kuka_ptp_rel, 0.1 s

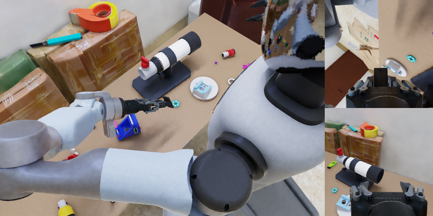R joints -150 48 115 123 65 -21 -42, 304 -436 774, 75 34 -57, 41 -91 1, 75. L joints 145 51 -73 -92 84 -4 -54, 326 -14 607, -35 -84 -40, 77 -2 -63, 34. Camera -15 357 1415, 36 -37 -86, -72 -70 0

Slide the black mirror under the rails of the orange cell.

R: GRIP(46.2)
L: PTP_REL {A1 -0.12, A2 0.01, A3 -0.08, A4 0.16, A5 0.58, A6 0.43, A7 -0.37}
L: GRIP(0.0)
